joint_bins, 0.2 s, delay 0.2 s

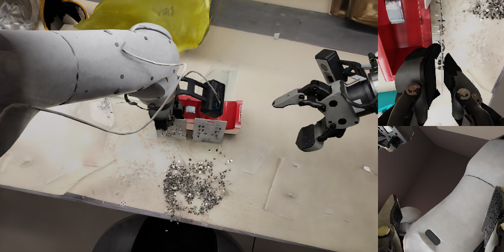R joints 14 -41 -23 -78 71 35 78, 380 -144 280, -37 75 -54, -52 -66 -55, 87. L joints -34 -92 67 -87 -21 -32 -21, 373 75 133, -16 -13 -98, -98 -8 18, 3. Camera 233 4 926, 17 3 -99, 19 -98 0

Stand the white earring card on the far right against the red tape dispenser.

128 128 128 128 128 128 128 183 128 128 128 127 127 130 128 66
